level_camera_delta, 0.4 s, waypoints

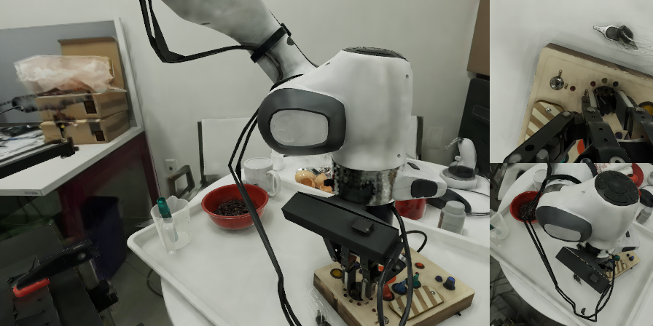R 148 369 353, 1 100 -2, -65 2 76, 24. Camera 425, -3 39 92, 100 8 0

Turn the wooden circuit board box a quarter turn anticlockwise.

R498500488502492501476
